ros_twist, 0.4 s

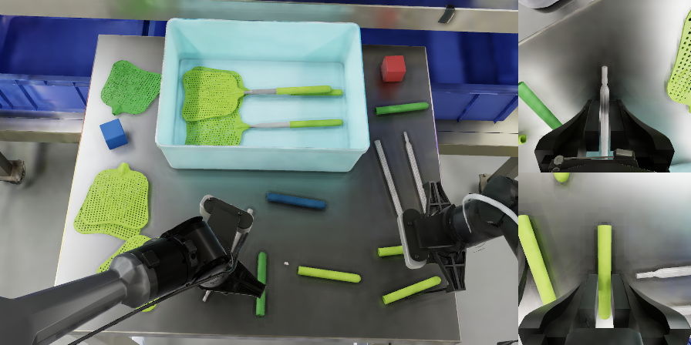R 271 -259 15, 6 23 -97, 99 14 9, 12. L 221 49 11, 14 -7 -99, 41 91 0, 9. Camera 16 9 842, 41 -2 -91, 2 -100 3

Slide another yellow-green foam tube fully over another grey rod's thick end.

right_twist: {linear: {x: 0.000, y: 0.004, z: 0.042}, angular: {x: 0.00, y: 0.01, z: 0.00}}
right_gripper: {position: 0.006}
left_twist: {linear: {x: -0.013, y: 0.010, z: 0.054}, angular: {x: 0.04, y: -0.05, z: -0.07}}
left_gripper: {position: 0.000}
